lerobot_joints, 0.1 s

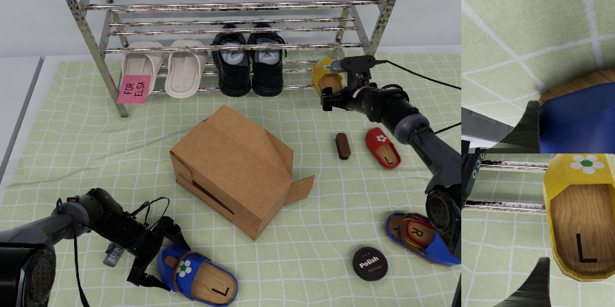R joints 5 124 -99 0 22 0, 594 -242 121, 71 6 -70, 10 -100 1, 79. L joints -4 103 -44 -41 60 -39, 211 164 23, -27 -57 -78, 91 -42 -1, 83. Camera 6 50 777, 54 -2 -84, -3 -100 0
{"right_j1.pos": 5.5, "right_j2.pos": 123.8, "right_j3.pos": -98.8, "right_j4.pos": 0.4, "right_j5.pos": 22.2, "right_j6.pos": 0.1, "right_grip.pos": 79, "left_j1.pos": -4.1, "left_j2.pos": 103.0, "left_j3.pos": -44.5, "left_j4.pos": -41.2, "left_j5.pos": 59.5, "left_j6.pos": -39.3, "left_grip.pos": 83}

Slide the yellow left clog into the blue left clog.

{"right_j1.pos": 5.3, "right_j2.pos": 123.7, "right_j3.pos": -98.8, "right_j4.pos": 0.8, "right_j5.pos": 21.8, "right_j6.pos": -0.3, "right_grip.pos": 79, "left_j1.pos": -4.1, "left_j2.pos": 103.0, "left_j3.pos": -44.5, "left_j4.pos": -41.2, "left_j5.pos": 59.5, "left_j6.pos": -39.3, "left_grip.pos": 44}
